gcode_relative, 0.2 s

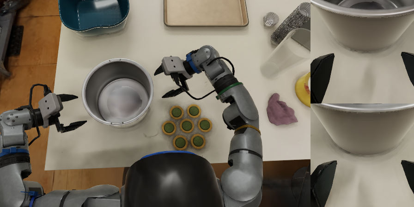R 322 -19 67, -18 78 -59, 98 20 -3, 81. L 258 245 81, 27 -78 -57, -94 -33 -1, 82. Camera 79 24 665, 29 -3 -96, -10 -100 0

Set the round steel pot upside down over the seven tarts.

T1 G91 G1 X0.0 Y-0.4 Z-0.2 A0.0 B0.0 C0.0 S81.8
T2 G91 G1 X0.6 Y-0.7 Z-0.1 A0.0 B0.1 C-0.2 S81.8
